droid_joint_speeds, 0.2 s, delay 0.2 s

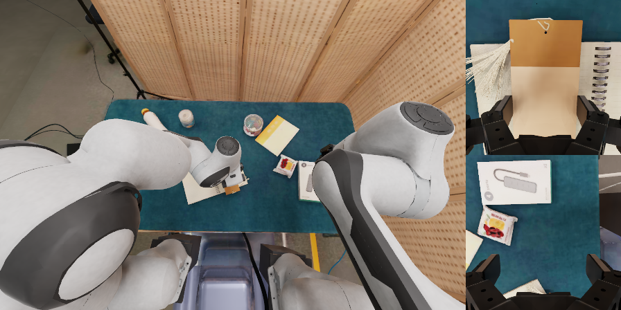R joints -1 -41 1 -154 1 113 46, 327 -249 309, -1 0 -100, -100 3 1, 85. L joints 6 14 -30 -151 22 160 65, 369 51 43, -1 1 -100, -43 90 2, 63. Camera 153 14 847, 37 3 -93, 11 -99 1

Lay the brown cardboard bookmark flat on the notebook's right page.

[0.00, 0.00, 0.00, 0.00, 0.00, 0.00, 0.00, 0.00, -0.08, 0.07, 0.09, 0.01, 0.10, 0.05, -0.08, 0.73]
